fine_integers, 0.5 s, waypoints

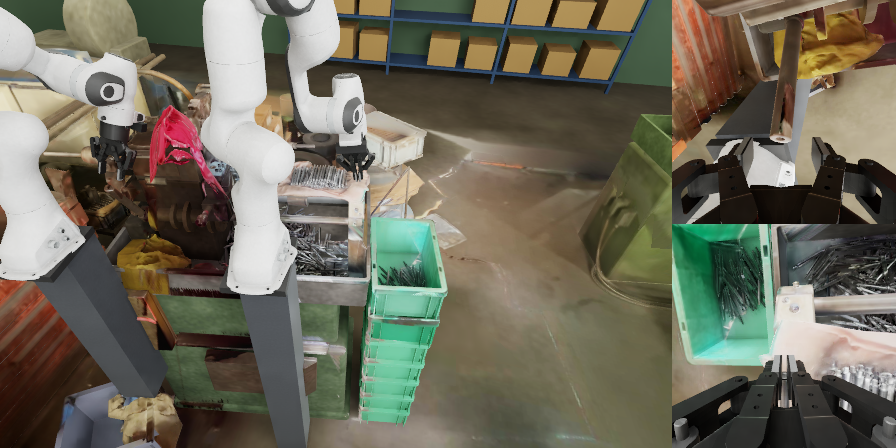R 314 -563 409, 0 -15 -99, 4 99 -15, 5. L 166 173 480, -31 27 -91, -20 -96 -21, 50. Camera -751 -565 1117, 75 5 -65, 7 -100 1
31436,-56336,40870,590,31272,-2298,489,16621,17264,47983,-28396,2434,4937,5046

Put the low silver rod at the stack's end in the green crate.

30018,-60850,45158,538,31320,-2237,0,16615,17261,47983,-28397,2427,4918,5046
